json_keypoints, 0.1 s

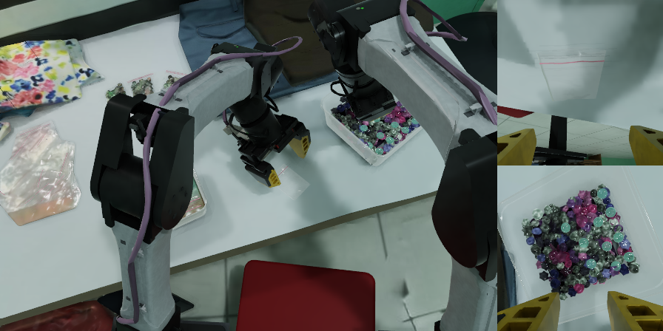R 406 -120 149, 27 -28 -92, -93 -34 -17, 34. L 316 26 62, -30 -39 -87, 78 -63 1, 66. Camera -4 -2 745, 42 13 -90, 5 -99 -12
{"right": {"points": [373.6, -85.6, 259.3, 430.8, -110.4, 153.3, 381.0, -128.7, 144.4]}, "left": {"points": [352.5, 73.3, 166.0, 349.6, -0.8, 62.3, 282.6, 53.5, 61.2]}}

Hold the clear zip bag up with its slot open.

{"right": {"points": [373.7, -85.9, 259.4, 430.6, -110.5, 153.3, 381.2, -128.6, 144.4]}, "left": {"points": [350.9, 74.2, 166.3, 346.0, 0.7, 62.3, 279.5, 54.6, 62.6]}}
